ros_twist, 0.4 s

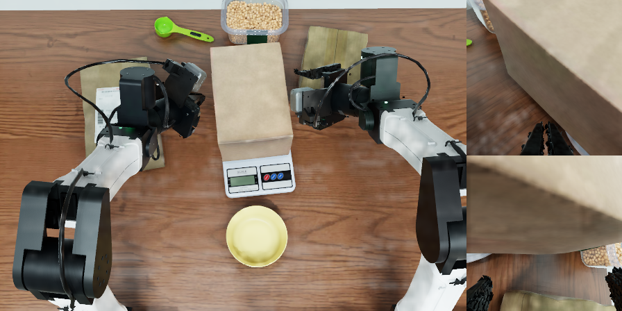R 477 -91 107, 46 71 -54, 74 3 67, 69. L 461 115 111, 61 -56 -56, -65 -76 6, 0. Camera 39 34 921, 35 2 -94, 0 -100 -2

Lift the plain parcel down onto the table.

right_twist: {linear: {x: -0.024, y: 0.061, z: 0.001}, angular: {x: 0.01, y: 0.00, z: 0.13}}
right_gripper: {position: 0.070}
left_twist: {linear: {x: -0.016, y: -0.047, z: 0.001}, angular: {x: -0.02, y: 0.00, z: -0.11}}
left_gripper: {position: 0.000}
